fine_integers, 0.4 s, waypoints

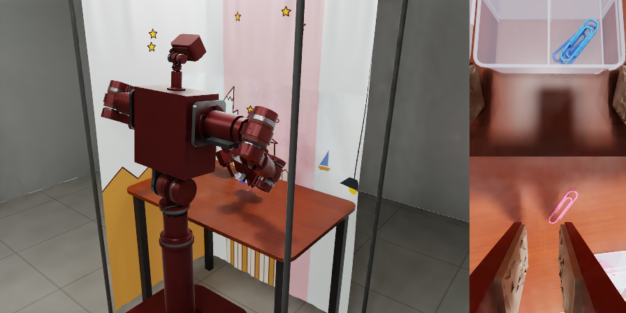R 452 -18 41, 36 3 -93, 16 98 9, 15. L 559 161 21, -2 -53 -85, -100 9 -3, 64. Camera -1024 -1142 861, 72 60 -34, 64 -77 0
45208,-1781,4069,2521,27614,883,1457,55897,16079,2087,18119,-19969,5513,6381

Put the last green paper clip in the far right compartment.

42524,-6238,3543,6502,27717,-1047,1461,55897,16079,2087,18110,-19968,5530,5123
